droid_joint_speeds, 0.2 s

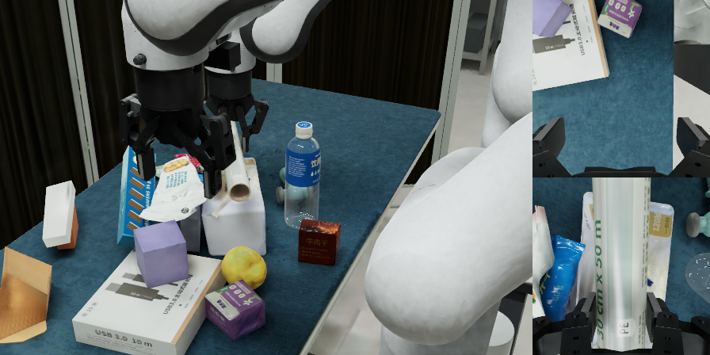R joints 10 -1 7 -141 -3 141 28, 462 -113 171, 3 -3 -100, -81 -59 -1, 35. L joints -1 -41 -1 -154 -1 112 44, 324 237 310, -1 -1 -100, -100 1 1, 85. Camera -87 796 703, 40 -77 -49, -89 -46 0

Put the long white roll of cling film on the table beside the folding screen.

[0.00, 0.01, 0.00, 0.00, 0.00, 0.01, 0.00, 1.00, 0.00, 0.00, 0.00, 0.00, 0.00, 0.00, 0.00, 0.00]
